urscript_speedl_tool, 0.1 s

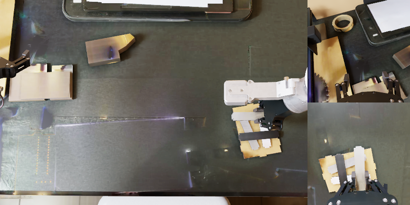R 223 816 194, -25 97 -1, -1 1 100, 17. L -318 719 309, 19 60 78, 97 3 -25, 71. Camera 856, -2 96 27, 100 2 0

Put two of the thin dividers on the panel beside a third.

speedl(in_tool([-0.016, -0.017, 0.002, -0.02, 0.01, -0.11]), a=5) # right
rq_move(249) # right
speedl(in_tool([0.000, 0.000, 0.000, 0.00, 0.00, 0.00]), a=5) # left
rq_move(0) # left
